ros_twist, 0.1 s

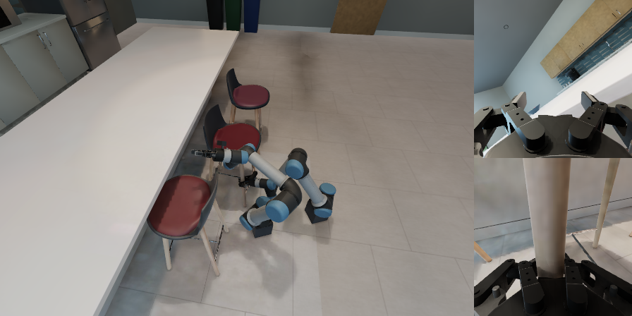R 301 346 297, 62 70 -35, 73 -68 -8, 15. L 53 665 918, 3 94 33, 79 18 -58, 85. Camera -834 661 1746, 68 -17 -71, -25 -97 0

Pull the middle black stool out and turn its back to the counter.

right_twist: {linear: {x: 0.022, y: -0.075, z: 0.009}, angular: {x: -0.05, y: -0.01, z: -0.18}}
right_gripper: {position: 0.015}
left_twist: {linear: {x: 0.000, y: 0.000, z: 0.000}, angular: {x: 0.00, y: 0.00, z: 0.00}}
left_gripper: {position: 0.085}
